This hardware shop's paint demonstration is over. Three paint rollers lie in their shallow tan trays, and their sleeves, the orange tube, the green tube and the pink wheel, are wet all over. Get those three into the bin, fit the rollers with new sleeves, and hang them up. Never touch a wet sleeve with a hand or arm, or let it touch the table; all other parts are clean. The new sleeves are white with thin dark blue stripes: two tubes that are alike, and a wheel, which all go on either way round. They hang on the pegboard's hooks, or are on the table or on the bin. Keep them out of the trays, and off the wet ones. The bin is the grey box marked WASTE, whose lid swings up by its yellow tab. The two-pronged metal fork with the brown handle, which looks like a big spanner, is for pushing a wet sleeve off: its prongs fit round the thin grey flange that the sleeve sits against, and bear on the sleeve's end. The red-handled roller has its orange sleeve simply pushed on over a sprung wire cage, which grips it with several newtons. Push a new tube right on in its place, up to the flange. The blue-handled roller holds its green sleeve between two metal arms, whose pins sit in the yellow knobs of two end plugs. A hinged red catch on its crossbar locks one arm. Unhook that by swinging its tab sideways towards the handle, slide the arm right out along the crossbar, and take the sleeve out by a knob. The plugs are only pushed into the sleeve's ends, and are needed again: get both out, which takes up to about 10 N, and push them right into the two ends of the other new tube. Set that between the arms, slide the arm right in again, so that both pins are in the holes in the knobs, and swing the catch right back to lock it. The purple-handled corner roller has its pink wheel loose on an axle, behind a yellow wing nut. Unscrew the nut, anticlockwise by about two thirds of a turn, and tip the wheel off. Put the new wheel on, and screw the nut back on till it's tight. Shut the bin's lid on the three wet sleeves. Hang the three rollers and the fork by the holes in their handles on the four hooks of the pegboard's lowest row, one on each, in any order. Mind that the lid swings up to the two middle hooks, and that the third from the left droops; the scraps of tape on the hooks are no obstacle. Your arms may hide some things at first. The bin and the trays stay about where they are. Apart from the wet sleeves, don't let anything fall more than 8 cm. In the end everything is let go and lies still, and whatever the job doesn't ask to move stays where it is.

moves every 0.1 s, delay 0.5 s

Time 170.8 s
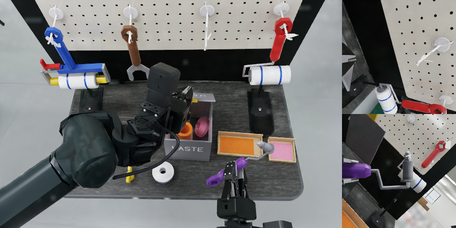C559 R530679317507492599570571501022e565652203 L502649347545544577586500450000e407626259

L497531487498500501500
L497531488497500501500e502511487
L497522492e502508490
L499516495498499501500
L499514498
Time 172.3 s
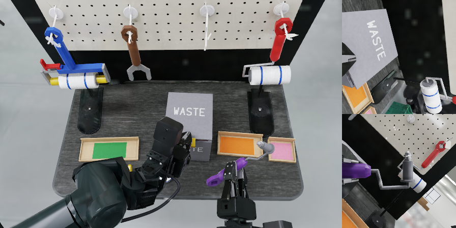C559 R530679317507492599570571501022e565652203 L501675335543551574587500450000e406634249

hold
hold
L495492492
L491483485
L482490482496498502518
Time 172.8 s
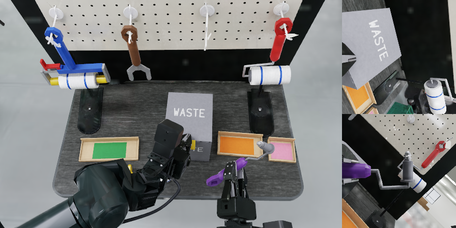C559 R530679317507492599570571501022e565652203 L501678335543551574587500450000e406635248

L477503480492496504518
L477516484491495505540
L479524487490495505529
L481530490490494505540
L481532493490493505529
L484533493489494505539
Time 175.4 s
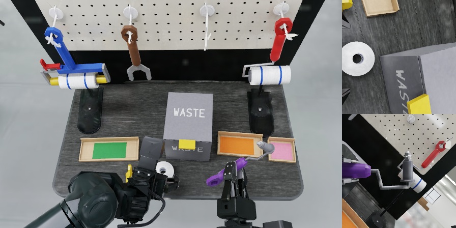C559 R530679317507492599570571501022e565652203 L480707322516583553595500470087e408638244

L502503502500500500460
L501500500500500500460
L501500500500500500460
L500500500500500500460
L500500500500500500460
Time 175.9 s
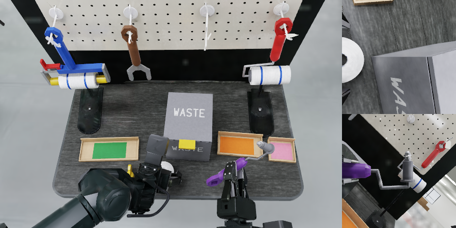C559 R530679317507492599570571501022e565652203 L482716328516583553595501470078e414639247

L500485500
L500470500
L500460504
L499460504
L499475503
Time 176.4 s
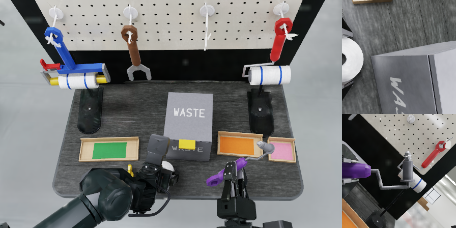C559 R530679317507492599570571501022e565652203 L482716327516584552595501470066e414638248

L499490503
hold
hold
hold
hold
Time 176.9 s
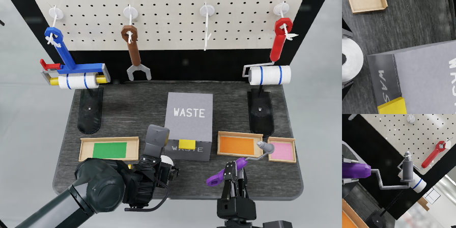C559 R530679317507492599570571501022e565652203 L482701328516583553595500470066e411637248

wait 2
R491506496497497502490 L507493494500500495490
R482512491495495503490 L513485487500500490490
R473516486494492504490 L518478482500499486490
R470518485493490506490 L520476479500499484490
R465521482492489507490e507499499 L525470478501499481490
R462524480491488507490e505499500 L527466479501499479490
R461521481492488506490 L528464487501499480490
R466519483492489506490 L527464496501498481490
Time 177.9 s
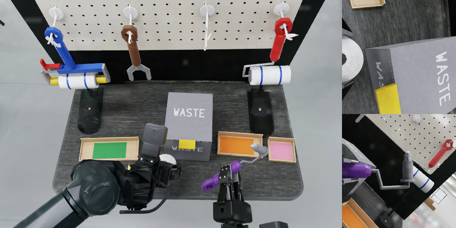C559 R522684313499500600566575501022e566652202 L488694323528580553595486471066e407637244

R471517484493490505490 L525471500501498484490
R475515486494492504490 L523479499500499487490
R485509492496496502490 L518496498500500492490
R493503496 L516508499500500496490
R498501499e504500505 L509511498
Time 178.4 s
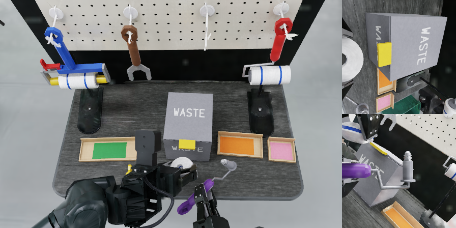C559 R506694305480513597558582501022e566652201 L500678317550566556586458472066e405639237

Re504500505 L505504498
hold
hold
hold
hold
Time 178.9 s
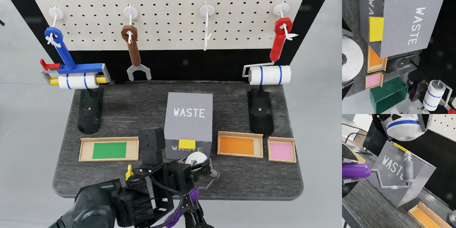C559 R499698301473517595554584500022e567652201 L508676317557560556581448473066e408642235

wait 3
L502503500
L503505500499501501490
L504507499
L503504501
L503504500
L504504501
L504504500
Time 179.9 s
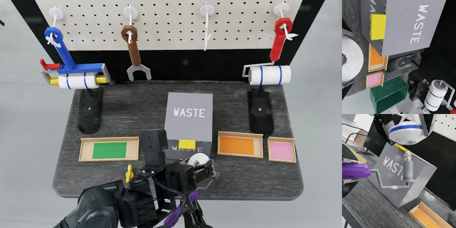C559 R499698301473517595555584500022e567652202 L509677316558560556581448473066e409642235

L504505500
L503505500
L503505500
L503504500
L504505500
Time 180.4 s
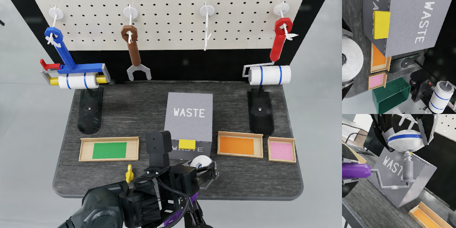C559 R499698301473517595555584500022e567652202 L511680316557560555581448472066e411643236

L503504500
L503505500
L503506500
L503505500
L504505500
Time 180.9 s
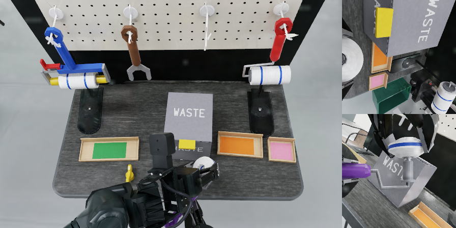C559 R499698301473517595555584500022e567652202 L512682317557560555581448472066e413644236

L504505499
L503504499
L504505499
L505506499
L504505499
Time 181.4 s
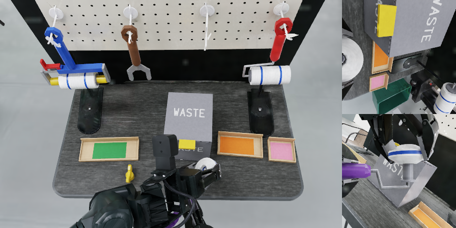C559 R499698301473517595555584500022e567652202 L514685317557560555581448473066e415644236

L504505499
L504506499
L504505499
L502502499
hold
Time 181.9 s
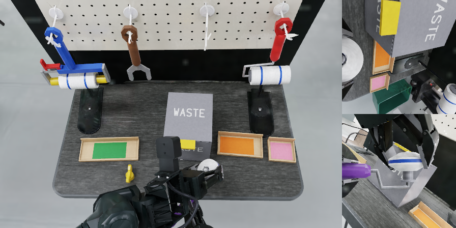C559 R499698301473517595555584500022e567652202 L515687317557560556581448473066e416645236

hold
hold
L501500499499501500520
L501500499499501500520
L500500499500500500518
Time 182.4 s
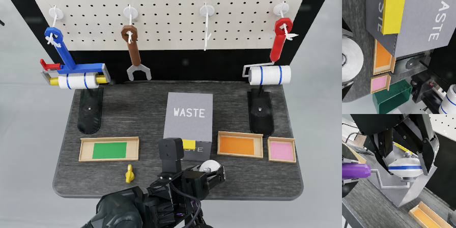C559 R499698301473517595555584500022e567652202 L516689317557560556581448473066e417645236

L499500501500500500506
hold
hold
hold
L491492494
L484484487
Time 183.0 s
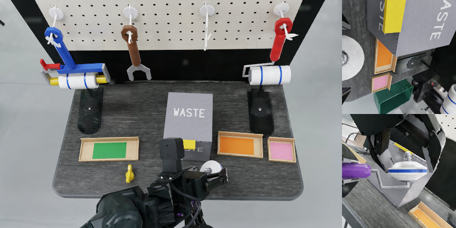C559 R499698301473517595555584500022e567652202 L517689316558561555581448472084e416645235

L472481485498499503500
L464482485496499505500
L454494499490501510482
L447508511485503515482
L442509525485502518471
L442509525484501518481
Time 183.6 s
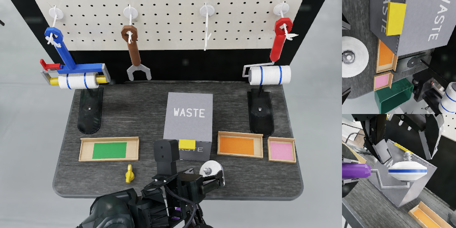C559 R499698301473517595555584500022e567652202 L511684312557563553582448474084e411643236

L445509524484500518473
L446510524485499519482
L454510520487499518486
L461509517489499516495
L468508513491498514500
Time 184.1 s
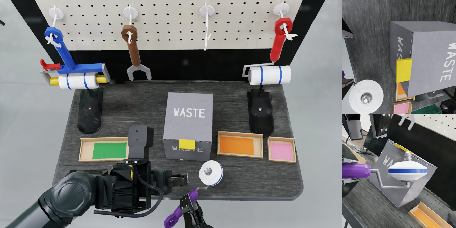C559 R499698301473517595555584500022e567652202 L487687313541587529591463482054e403634244

L473507512493498512500
L478507509494498510500
L480506508495498509500
L489503505497499505500
L497500502
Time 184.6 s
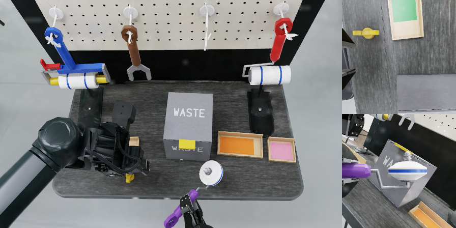C559 R499698301473517595555584500022e567652202 L463693320512599507599489490034e406626259

hold
hold
hold
L500515501500499501500
L500529501500498501500
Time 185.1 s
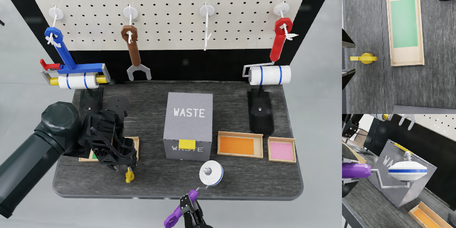C559 R499698301473517595555584500022e567652202 L456695323501600500600499492034e411623265

L501532499
L500527499499498500500
L500523499
L500522499
L501513499500500500465
L501504499500500500465
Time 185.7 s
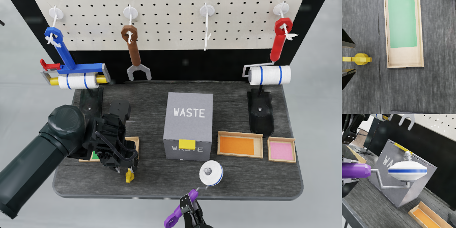C559 R499698301473517595555584500022e567652202 L456704324500600500600500494034e413624265

L500500500500500500477
L500500500500500500492
L500500500500500500492
L500500500500500500492
L500485500
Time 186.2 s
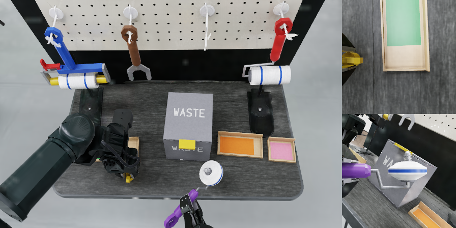C559 R499698301473517595555584500022e567652202 L456711324500600500600500495008e416625266

L500470500
L499463502
L498464502
L499479502
L499493502
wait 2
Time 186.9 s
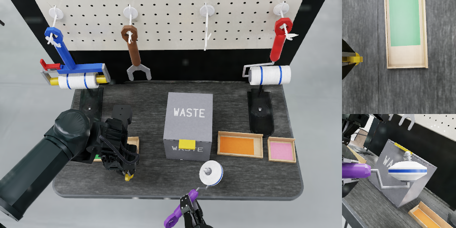C559 R499698301473517595555584500022e567652202 L456702323500600499600500495008e414624265

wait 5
R501497500502497498490 L505493498501495494492
R501495500504495496490 L511487495502491488492
R502492501506494494490 L514482492503488484492
R500491500507494493490 L518480490503487481492
R501490501508493492490 L521475488503484478492e470505467
R501490501508491491490 L522472486503482476492e470506461
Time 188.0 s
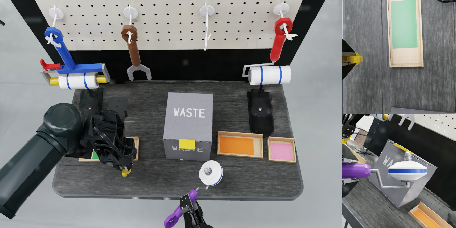C559 R499698301472517594556583502022e568652202 L457695323503600500600497498008e409624262

R501490503508491490490 L521471484504482476492
R500489505509491490490 L523470483504481475492
R498491508508490491490 L523470483503481474492
R499492510507490491490 L524470482502481474492
R498491511506490490490 L522470481502481475492
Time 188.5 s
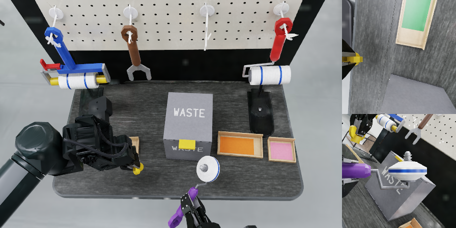C559 R500694302462509592565574519022e574650205 L467683320537592512589461523008e399628248

R498492511506490490490 L522469481502481475492
R498492511506492492490 L521475485502484478492
R499494509505493493490 L521481489501487482492
R499496504503496496490 L520494498500493490492
R500498502 L519504505500498496492
